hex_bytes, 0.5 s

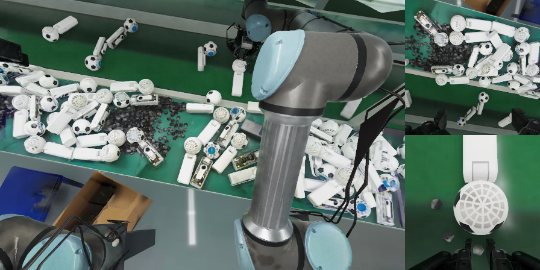R 195 739 698, 0 100 -1, -99 0 14, 23. L -377 326 287, -2 88 48, -100 1 -5, 88. Camera 760, 3 92 39, 100 -3 0

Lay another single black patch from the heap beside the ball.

C0BB055CE7FF7FE874BC2800800800800800800000
